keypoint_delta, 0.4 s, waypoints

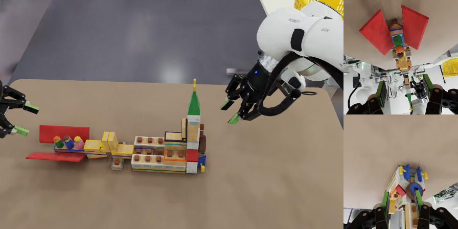R 164 626 503, -50 85 -16, 32 1 -95, 49. L -385 615 465, 81 58 -5, 6 0 100, 68. Camera 778, 0 78 62, 100 0 0

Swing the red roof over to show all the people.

R505479502487499536512499463 L493480500501501520498501482
